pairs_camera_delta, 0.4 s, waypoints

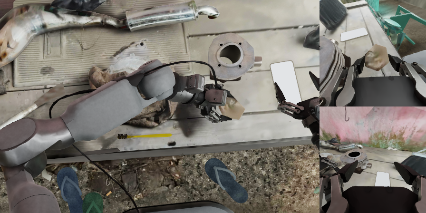R 363 -80 999, -30 -85 43, 95 -31 5, 100. L 212 5 1095, 74 24 63, -14 97 -21, 63. Camera 1119, 0 -22 -98

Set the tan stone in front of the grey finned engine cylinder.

L: position x=+1 y=+6 z=+20 rotation rx=-0.7 ry=-0.8 rz=-3.6 grip=-41
